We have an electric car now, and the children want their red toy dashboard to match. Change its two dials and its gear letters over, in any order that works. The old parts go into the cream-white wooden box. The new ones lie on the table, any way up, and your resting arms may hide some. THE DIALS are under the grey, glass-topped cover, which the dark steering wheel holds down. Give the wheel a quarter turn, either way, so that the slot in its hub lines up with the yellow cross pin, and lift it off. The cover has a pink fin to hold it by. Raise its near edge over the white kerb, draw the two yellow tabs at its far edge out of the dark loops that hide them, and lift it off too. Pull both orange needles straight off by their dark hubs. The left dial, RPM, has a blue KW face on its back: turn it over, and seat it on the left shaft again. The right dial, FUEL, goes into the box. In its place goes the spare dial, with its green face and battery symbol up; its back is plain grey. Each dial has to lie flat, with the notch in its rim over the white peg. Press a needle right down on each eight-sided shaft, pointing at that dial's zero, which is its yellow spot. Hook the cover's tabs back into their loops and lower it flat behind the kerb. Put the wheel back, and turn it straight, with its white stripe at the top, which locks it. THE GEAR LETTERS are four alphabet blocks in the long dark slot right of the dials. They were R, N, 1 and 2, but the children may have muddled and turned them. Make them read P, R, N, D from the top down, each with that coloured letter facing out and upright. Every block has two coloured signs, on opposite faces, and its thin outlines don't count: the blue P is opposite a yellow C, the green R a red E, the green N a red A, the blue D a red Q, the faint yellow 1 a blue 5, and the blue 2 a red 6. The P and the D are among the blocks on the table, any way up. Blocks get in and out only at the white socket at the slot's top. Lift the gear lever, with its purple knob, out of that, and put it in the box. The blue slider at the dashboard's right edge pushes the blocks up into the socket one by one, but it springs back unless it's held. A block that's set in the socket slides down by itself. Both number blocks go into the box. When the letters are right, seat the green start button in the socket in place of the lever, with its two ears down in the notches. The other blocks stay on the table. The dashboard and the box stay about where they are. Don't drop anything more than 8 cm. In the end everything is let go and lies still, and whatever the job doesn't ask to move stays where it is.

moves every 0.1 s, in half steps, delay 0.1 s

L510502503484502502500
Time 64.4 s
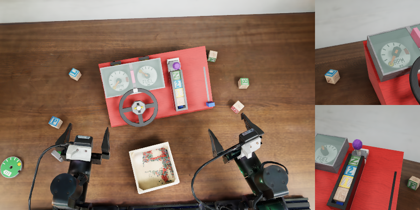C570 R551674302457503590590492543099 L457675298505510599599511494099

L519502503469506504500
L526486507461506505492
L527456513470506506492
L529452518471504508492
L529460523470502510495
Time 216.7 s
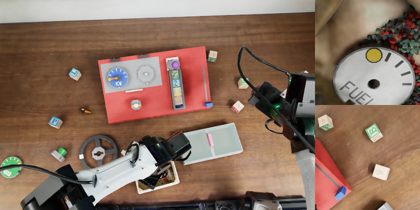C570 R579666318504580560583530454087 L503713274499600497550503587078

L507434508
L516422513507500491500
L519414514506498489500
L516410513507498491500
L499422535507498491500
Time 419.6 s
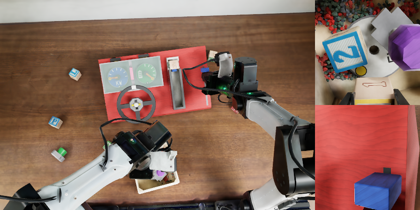C570 R542701352449561561586538535000 L497706275508600501503501400029

L508522488497504497490
L508518488497504497490
L507518486497504497490
L508516488497504497490
L508512488497504497490
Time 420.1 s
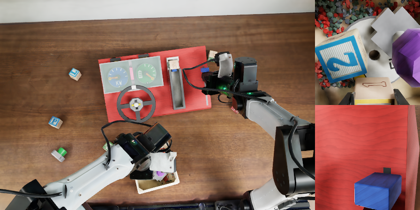C570 R542701352449561561586538535000 L497709275508600501503501400029

L508508488497504497490
L508504488497504497490
L508504488497504497490
L508504488497504497490
L509502490
L506502493
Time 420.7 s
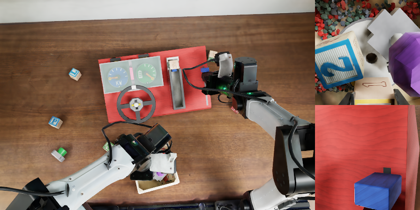C570 R542701352449561561586538535000 L497710274509600500502500400029

L505500496
hold
hold
hold
hold
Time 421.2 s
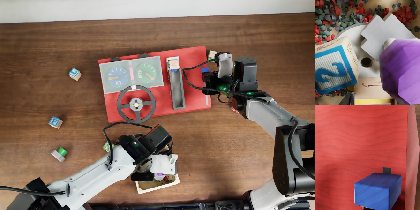C570 R542701352449561561586538535000 L498711273510600499501499400029

L498500501500500500515
L498500501500500500515
L498500501500500500513
hold
hold
hold
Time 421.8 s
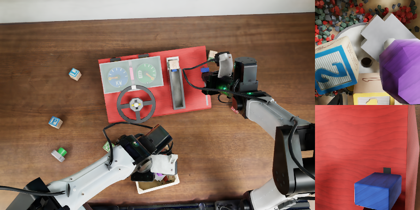C570 R542701352449561561586538535000 L498711273510600499501499400043

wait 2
L500476500
L500454500
L504428505
L519406520509500490500
L527396530513494488500
L526396533513490490500
